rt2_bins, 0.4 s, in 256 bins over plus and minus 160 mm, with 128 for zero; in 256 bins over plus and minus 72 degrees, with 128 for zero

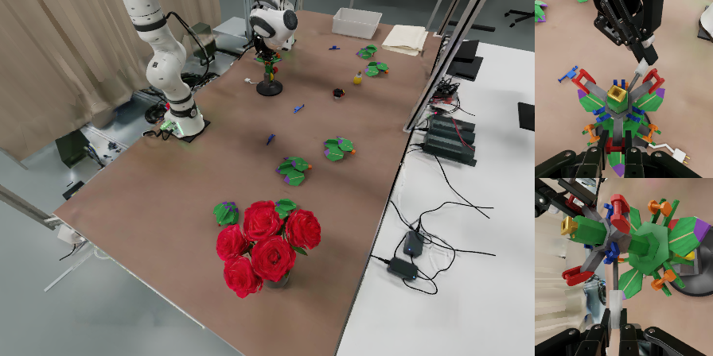R 179 -114 249, -66 34 -67, 69 -8 -72, 14. L 166 20 278, 20 -48 -85, -92 -38 0, 19. Camera 859 -1159 866, -32 51 -80, 86 50 -3

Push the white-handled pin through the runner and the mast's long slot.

0 128 128 128 128 128 128 255 128 128 128 128 128 128 254
